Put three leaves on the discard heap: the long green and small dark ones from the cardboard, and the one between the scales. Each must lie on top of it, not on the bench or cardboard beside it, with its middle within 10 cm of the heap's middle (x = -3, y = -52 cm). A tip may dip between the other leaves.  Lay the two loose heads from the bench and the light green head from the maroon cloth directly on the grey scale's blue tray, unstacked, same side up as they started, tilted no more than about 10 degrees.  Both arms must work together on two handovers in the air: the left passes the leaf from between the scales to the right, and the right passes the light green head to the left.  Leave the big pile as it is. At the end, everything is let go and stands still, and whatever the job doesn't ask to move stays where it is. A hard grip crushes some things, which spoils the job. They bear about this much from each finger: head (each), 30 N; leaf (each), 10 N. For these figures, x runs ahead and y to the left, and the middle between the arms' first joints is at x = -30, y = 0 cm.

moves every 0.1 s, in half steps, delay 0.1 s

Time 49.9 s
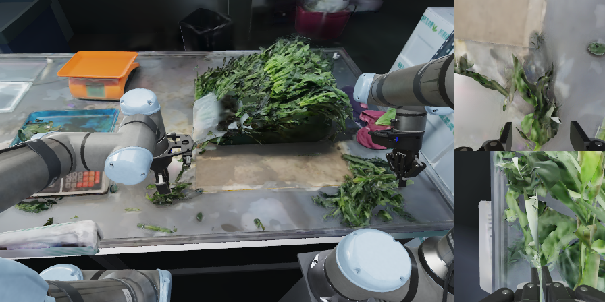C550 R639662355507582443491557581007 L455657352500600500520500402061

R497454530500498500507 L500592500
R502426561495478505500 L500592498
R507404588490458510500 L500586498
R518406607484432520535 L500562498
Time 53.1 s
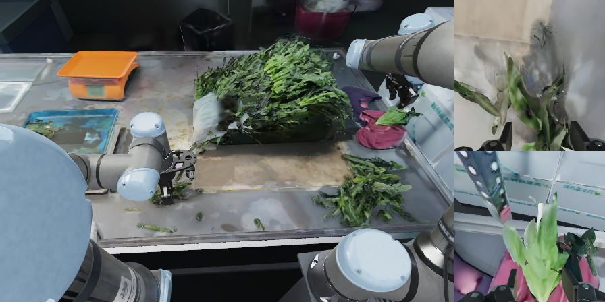C550 R660643433537593508522500402049 L455674352500600500521500402061

R500496502
hold
hold
hold
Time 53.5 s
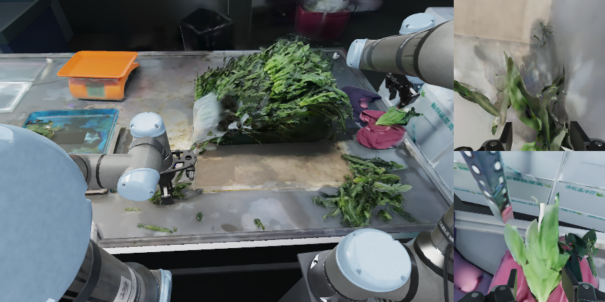C550 R660642433536593509524500403049 L455674352500600500521500402061

hold
hold
hold
hold
R500518502500512500500 L502500500500500500493
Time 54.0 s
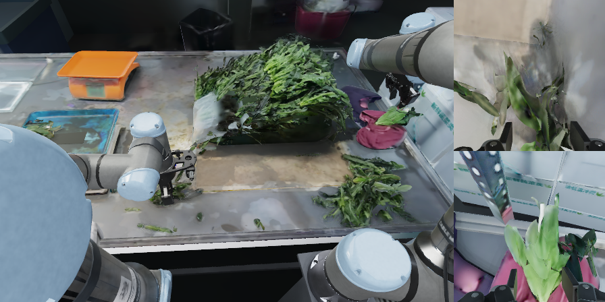C550 R660642433536593509523500403049 L455674352500600500521500402061

R499534504500524500500 L502500500500500500493
R505556507500522500500 L502500500500500500493
R509576508498518500500
R515584509498510500500 L500480500
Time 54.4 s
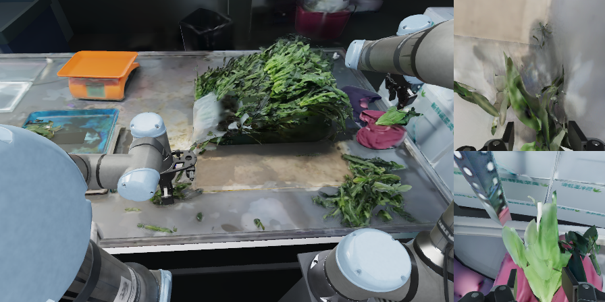C550 R661645433537593506516500401049 L455674352500600500521500402055

R521586508 L500460500
R522576504 L500420500
R522564500 L500386502
R516548499500500500492 L500372502
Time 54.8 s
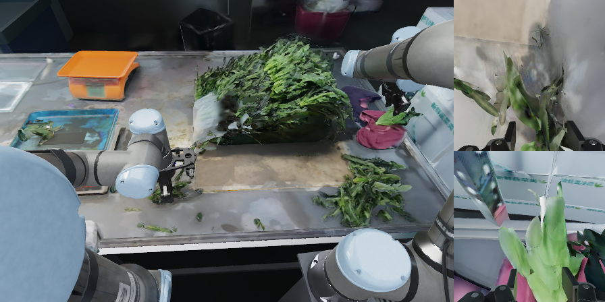C550 R663654435537593505513500401049 L455669352500600500521500402054

R513536498500500500492 L498370500
R509526497500500500492 L498390500
R505518497 L498410500
R503512496 L500438500
